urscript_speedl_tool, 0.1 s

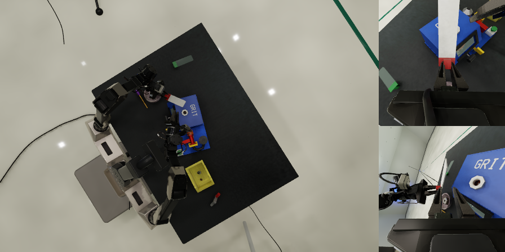R -80 1270 145, 17 24 96, 50 82 -29, 29. L -138 1304 249, 71 59 -39, -47 -1 -88, 16. Camera 1459, 0 100 6, 100 0 0

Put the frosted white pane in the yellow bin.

speedl(in_tool([0.014, -0.014, 0.024, 0.08, 0.08, 0.11]), a=5) # right
rq_move(184) # right
speedl(in_tool([0.000, 0.000, 0.000, 0.00, 0.00, 0.00]), a=5) # left
rq_move(255) # left
